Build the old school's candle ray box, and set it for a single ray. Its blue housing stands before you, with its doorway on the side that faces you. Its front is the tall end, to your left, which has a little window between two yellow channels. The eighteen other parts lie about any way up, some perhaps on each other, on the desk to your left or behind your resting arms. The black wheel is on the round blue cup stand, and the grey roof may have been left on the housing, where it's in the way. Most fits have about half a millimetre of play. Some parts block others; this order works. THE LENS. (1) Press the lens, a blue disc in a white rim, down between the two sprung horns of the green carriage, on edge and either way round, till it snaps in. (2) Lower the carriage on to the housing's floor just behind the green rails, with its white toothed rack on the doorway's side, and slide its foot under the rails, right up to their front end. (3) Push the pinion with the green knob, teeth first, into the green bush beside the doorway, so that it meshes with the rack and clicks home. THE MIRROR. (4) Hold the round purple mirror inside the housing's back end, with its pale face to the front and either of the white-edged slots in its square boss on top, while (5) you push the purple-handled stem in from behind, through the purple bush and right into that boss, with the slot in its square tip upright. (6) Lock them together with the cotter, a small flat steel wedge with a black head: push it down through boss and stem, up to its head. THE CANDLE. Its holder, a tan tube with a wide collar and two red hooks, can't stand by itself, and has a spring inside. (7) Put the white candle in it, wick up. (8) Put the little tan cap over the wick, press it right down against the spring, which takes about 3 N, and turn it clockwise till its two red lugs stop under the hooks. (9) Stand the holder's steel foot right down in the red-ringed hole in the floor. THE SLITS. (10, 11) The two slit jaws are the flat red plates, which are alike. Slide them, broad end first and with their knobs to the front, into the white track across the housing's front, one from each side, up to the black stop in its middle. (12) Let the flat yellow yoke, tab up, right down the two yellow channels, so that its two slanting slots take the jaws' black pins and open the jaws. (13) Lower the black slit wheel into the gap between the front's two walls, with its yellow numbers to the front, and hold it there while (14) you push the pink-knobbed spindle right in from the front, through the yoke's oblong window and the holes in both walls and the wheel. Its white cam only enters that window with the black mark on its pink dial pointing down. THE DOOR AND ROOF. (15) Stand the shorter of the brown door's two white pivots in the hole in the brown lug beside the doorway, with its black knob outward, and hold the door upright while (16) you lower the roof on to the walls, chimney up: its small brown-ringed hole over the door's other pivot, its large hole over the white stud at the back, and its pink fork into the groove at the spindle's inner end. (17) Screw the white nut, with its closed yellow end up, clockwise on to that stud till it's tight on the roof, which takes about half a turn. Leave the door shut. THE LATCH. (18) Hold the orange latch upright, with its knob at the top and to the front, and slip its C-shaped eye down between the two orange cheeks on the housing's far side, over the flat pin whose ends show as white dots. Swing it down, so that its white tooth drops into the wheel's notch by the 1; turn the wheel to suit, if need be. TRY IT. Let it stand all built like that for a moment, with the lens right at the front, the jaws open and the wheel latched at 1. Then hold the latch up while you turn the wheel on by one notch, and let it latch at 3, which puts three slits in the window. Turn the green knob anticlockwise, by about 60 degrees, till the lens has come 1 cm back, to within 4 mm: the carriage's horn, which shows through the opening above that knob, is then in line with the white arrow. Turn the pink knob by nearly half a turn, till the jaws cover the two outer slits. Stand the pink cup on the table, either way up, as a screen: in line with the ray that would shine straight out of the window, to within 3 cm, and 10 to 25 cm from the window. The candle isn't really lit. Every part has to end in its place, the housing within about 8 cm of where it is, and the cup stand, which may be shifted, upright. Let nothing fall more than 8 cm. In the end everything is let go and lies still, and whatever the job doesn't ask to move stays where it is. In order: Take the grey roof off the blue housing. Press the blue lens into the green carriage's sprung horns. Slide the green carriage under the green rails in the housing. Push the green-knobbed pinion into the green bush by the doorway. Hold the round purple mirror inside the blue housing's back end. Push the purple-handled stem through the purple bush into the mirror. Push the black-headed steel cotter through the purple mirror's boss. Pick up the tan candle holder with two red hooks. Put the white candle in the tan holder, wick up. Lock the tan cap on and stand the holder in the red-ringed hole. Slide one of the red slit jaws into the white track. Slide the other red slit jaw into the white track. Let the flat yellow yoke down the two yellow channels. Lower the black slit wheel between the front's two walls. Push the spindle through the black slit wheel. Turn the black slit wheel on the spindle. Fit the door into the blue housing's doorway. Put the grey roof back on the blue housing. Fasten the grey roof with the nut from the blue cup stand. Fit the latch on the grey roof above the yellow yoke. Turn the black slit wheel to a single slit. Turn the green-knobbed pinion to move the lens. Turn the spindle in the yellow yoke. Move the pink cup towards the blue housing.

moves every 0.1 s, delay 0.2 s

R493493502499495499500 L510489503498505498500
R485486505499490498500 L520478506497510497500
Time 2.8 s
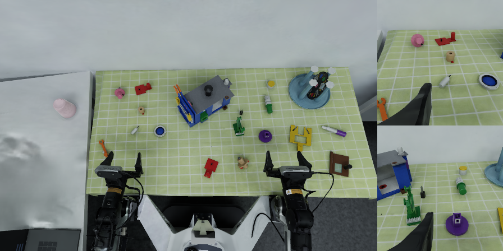C571 R573711296500530595600504499101 L429714297507531595600498493101

R479479507499487497500 L528469510496513496500
R478473509500486496500 L532466512496514495500
R479474509501487496500 L530468513497513495500
R476475510501486496500 L532469514497512495500
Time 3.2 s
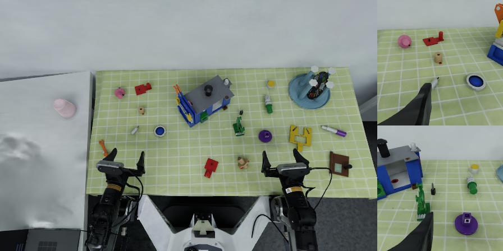C571 R568709297490534594600503509101 L435709299517536592598495483101

R474476511500485496500 L534470515497512495500
R474477510500486497500 L534472515497511495500
R473478511501487497500 L536474515497511495500
R473479512502487496500 L537477515496510495500
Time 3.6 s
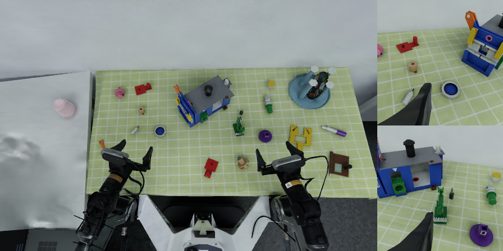C571 R560703300476537590597499526101 L445700303532541585594490469101

R474480512502488496500 L535479514497509496500
R482484509502492497500 L525484511498506497500
R484486508502493497500 L521487509499504497500
R484488507502494498500 L520489508499504498500
